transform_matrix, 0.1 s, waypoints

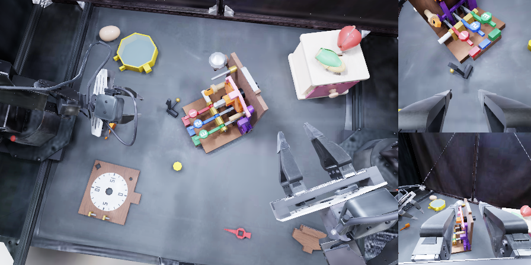R -24 -147 337, 90 44 -4, 44 -90 3, 35. L 63 172 105, 22 -68 -70, -95 3 -32, 33. Camera -128 -18 718, 23 4 -97, 13 -99 -1
right matrix: 0.018 0.441 0.897 -0.024 0.047 -0.897 0.440 -0.147 0.999 0.034 -0.036 0.337; gripper: 0.035
left matrix: -0.240 -0.945 0.220 0.063 -0.732 0.028 -0.681 0.172 0.637 -0.325 -0.699 0.105; gripper: 0.033

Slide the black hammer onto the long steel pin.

right matrix: -0.034 0.445 0.895 -0.084 -0.014 -0.896 0.445 -0.119 0.999 0.002 0.037 0.287; gripper: 0.034
left matrix: -0.320 -0.946 0.056 0.092 -0.574 0.146 -0.806 0.128 0.754 -0.290 -0.590 0.118
